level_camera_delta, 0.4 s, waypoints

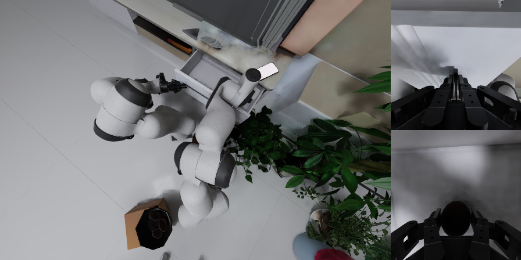R 309 773 427, 15 97 20, -55 25 -80, 43. L -69 724 480, 100 3 7, 3 -100 3, 8. Camera 825, 1 97 23, 100 -1 0

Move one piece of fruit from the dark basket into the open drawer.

R500502503501499500501 L502501495500502500492
